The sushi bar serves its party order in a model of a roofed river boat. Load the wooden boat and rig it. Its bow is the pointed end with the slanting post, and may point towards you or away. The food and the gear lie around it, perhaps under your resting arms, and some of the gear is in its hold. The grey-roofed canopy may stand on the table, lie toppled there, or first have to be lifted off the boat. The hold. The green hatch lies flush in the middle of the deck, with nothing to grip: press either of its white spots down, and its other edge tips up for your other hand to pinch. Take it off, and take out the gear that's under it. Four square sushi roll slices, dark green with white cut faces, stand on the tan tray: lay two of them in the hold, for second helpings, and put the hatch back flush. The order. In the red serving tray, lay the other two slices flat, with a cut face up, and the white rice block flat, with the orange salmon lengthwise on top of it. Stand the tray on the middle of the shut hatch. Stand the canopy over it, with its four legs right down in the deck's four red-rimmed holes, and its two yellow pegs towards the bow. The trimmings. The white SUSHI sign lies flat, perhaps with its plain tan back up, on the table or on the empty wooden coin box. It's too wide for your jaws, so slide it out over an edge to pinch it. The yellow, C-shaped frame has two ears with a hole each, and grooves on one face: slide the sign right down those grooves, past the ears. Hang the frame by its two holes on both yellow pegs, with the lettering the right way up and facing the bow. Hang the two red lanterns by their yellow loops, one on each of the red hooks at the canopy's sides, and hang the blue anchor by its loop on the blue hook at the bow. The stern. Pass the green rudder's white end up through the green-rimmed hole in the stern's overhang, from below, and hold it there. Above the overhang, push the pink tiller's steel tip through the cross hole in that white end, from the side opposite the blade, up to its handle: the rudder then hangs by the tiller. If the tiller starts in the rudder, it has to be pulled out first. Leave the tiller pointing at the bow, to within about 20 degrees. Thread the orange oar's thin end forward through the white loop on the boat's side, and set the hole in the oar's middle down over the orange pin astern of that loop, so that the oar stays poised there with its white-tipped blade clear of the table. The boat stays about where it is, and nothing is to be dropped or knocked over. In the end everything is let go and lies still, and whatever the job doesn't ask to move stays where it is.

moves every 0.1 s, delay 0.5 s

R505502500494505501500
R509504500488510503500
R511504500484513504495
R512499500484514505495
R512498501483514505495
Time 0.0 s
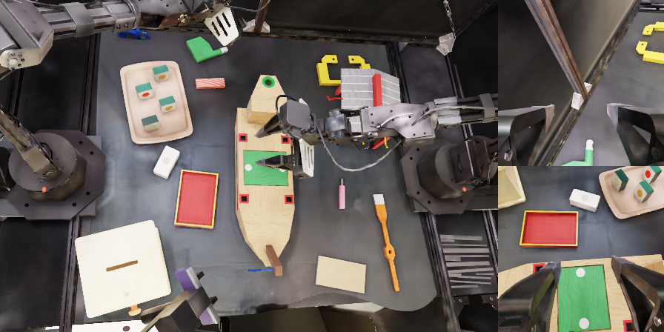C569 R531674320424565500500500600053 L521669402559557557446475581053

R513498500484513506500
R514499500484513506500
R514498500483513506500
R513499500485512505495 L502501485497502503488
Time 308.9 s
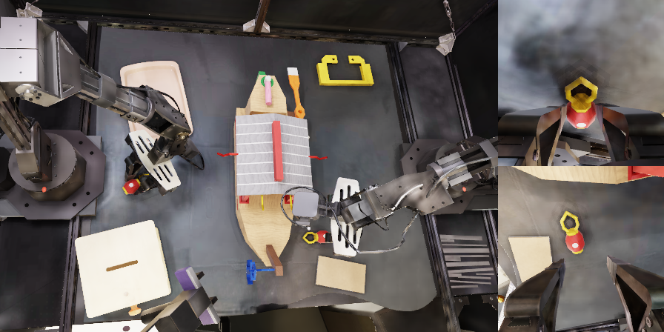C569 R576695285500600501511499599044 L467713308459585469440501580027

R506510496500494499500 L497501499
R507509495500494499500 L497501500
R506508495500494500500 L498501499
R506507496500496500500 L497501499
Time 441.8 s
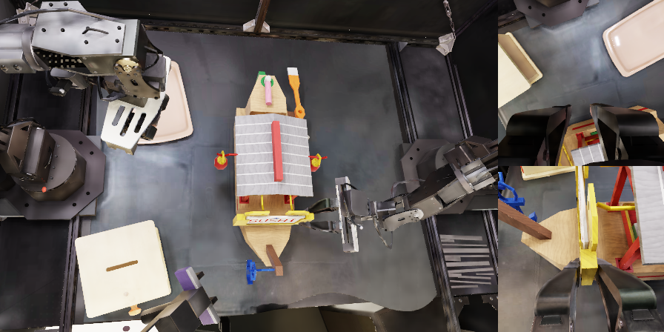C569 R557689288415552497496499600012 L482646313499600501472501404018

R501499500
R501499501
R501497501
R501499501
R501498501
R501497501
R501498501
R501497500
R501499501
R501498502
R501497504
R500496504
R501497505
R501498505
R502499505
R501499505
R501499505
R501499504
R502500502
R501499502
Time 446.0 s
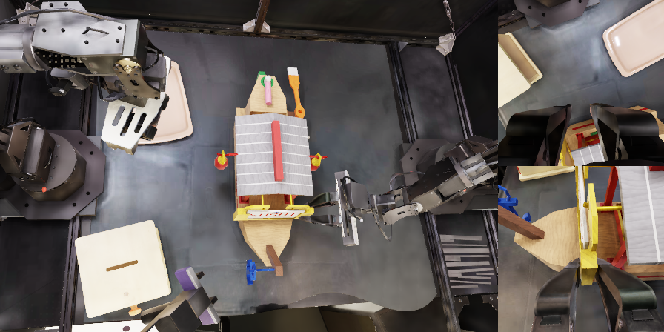C569 R557689291414551496495500600012 L482646313499600501473501404018

R499502503
R500503501
R501503501
R500502500
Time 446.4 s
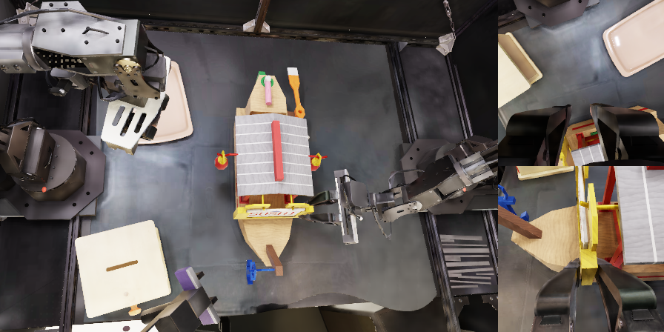C569 R557690292414551496495500600012 L482646313499600501473501404018

R500502501
R500503501
R500503501
R500502500
R501503501
R500502501
R500502501
R500503500
R500503500
R500505501
R500505501
R500505501
R500505501501500500514
R501505501501501499511
R500505501501501499509
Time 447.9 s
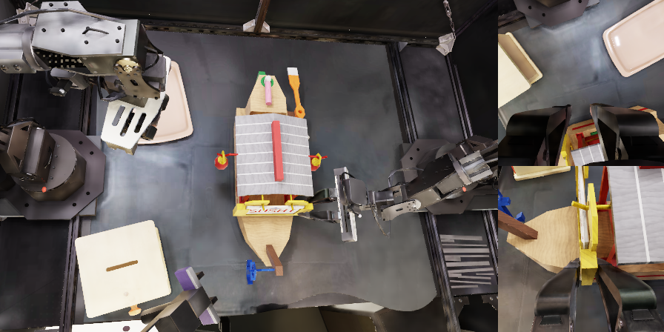C569 R557690293414551497496500600012 L482646313499600501473501404018

R501506500
R501505499
R501505498
R501505498
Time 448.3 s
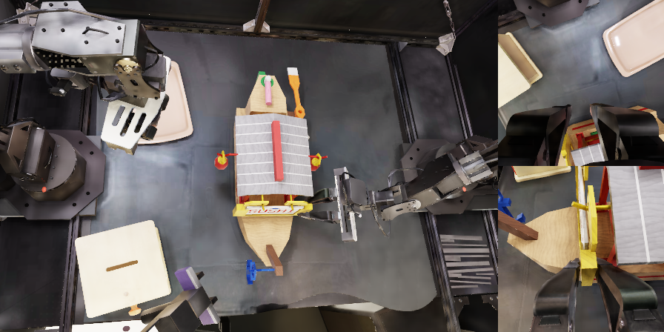C569 R557690293414551497496500600018 L482646313499600501473501404018

R501505498
R500505498
R500504499
R501505499
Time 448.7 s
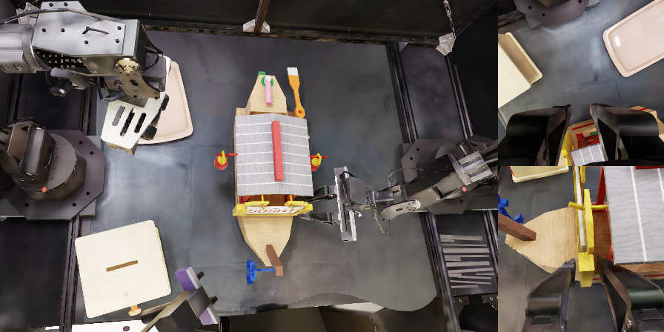C569 R557690293414551498497500600022 L482646313499600501473501404018

R501505499
R501505499
R500505498
R500505498
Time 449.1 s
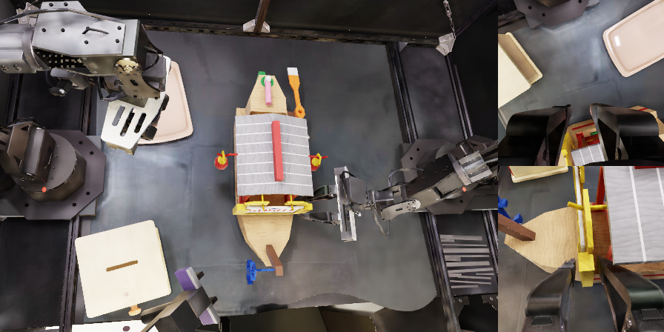C569 R557690293414551498498500600022 L482646313499600501473501404018

R500504499
R501505499
R500504499
R500504498
R500505498
R500504498
R500505498
R509499499
R518493499
R525487498
R527486497
R529486501
R531485504
R533483506499500499509
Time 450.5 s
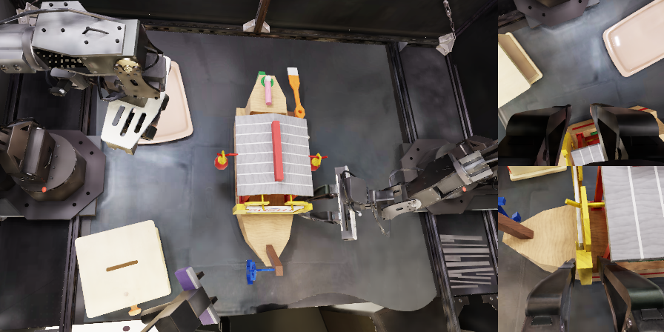C569 R558689294414551499498499600022 L482646313499600501473501404018

R533482508499500499509
R532482508498499498510
R531484509498500498506
R520493504
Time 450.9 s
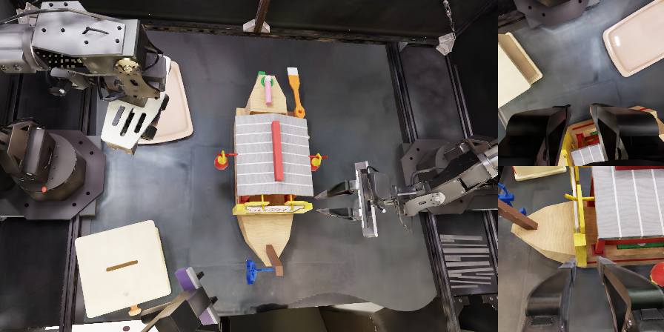C569 R567683295414550499498498600022 L482646313499600501473501404018

R510501499
R503505495
R501506495
R501506495501498498500
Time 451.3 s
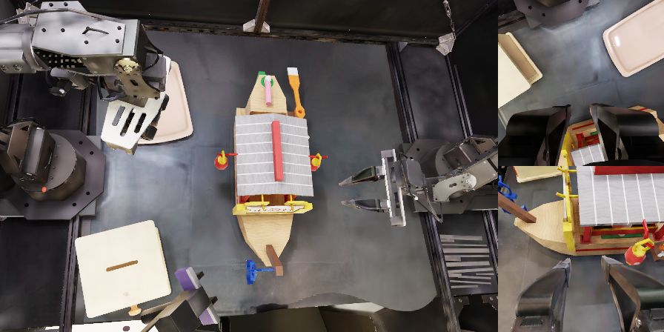C569 R577674300413550499497498600033 L482646313499600501473501404018

R500505496
R500505495
R500506496
R500505496
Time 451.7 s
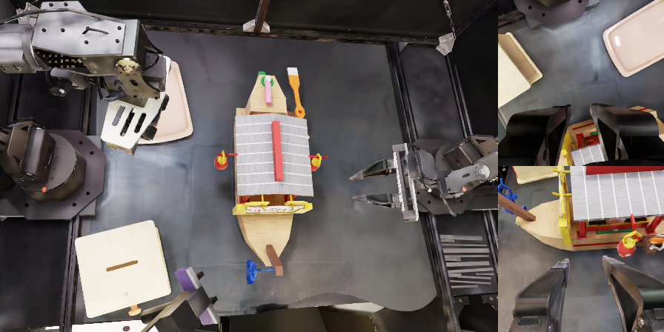C569 R581672301413550499499501600035 L482646313499600501473501404018

R500505497
R500506497
R500506496
R500506497
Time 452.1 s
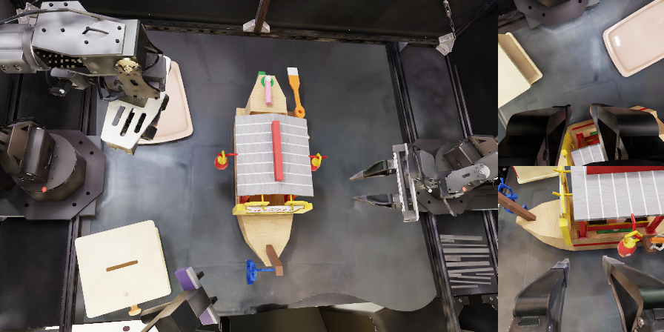C569 R581672301413550498498501600035 L482646313499600501473501404018

R500506497
R500506497
R500505496
R500506496
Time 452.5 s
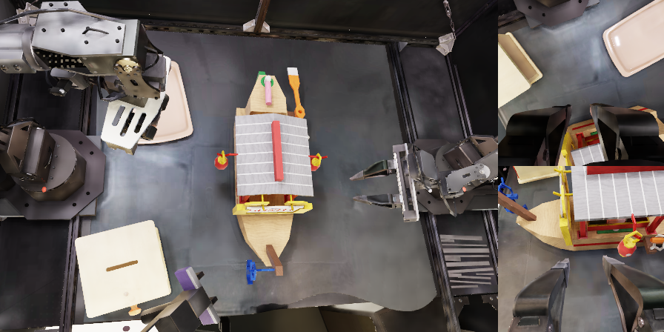C569 R581672301413550498498501600035 L482646313499600501473501404018

R500506496
R500506496
R500506496
R500506497
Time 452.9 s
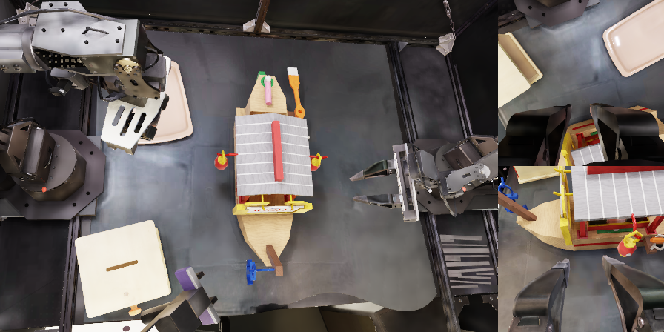C569 R581672301413550498498501600035 L482646313499600501473501404018

R500506496
R500505497
R500504497
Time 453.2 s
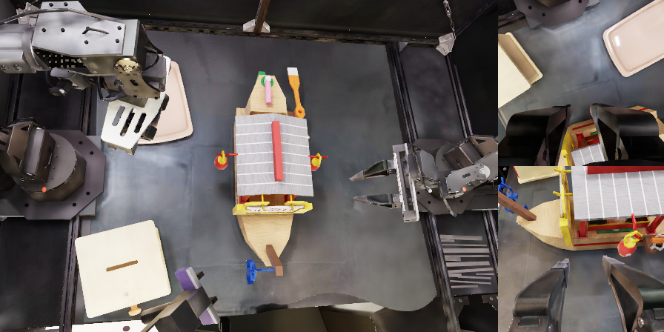C569 R581672301413550498498501600035 L482646313499600501473501404018

R500504497
R500504497
R500504497
done
